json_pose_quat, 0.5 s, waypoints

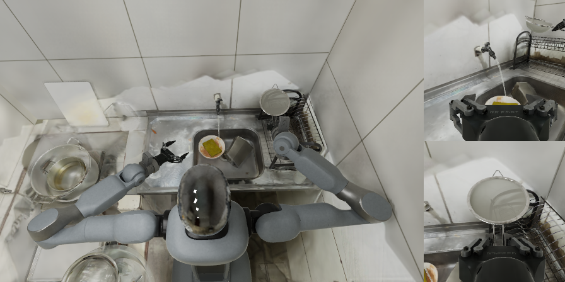R 516 -343 399, 82 -12 -56, -13 -99 1, 22. L 440 128 295, 67 -67 -31, -70 -71 0, 101. Camera -193 -18 1344, 53 -1 -85, -3 -100 -1
{"right": {"position": [0.516, -0.343, 0.399], "rotation": [0.036, 0.881, -0.056, 0.468], "gripper": 0.022}, "left": {"position": [0.440, 0.128, 0.295], "rotation": [0.224, 0.749, -0.308, 0.542], "gripper": 0.101}}

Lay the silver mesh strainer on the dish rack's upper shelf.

{"right": {"position": [0.527, -0.445, 0.347], "rotation": [0.064, 0.886, -0.115, 0.445], "gripper": 0.001}, "left": {"position": [0.440, 0.128, 0.296], "rotation": [0.225, 0.748, -0.309, 0.543]}}
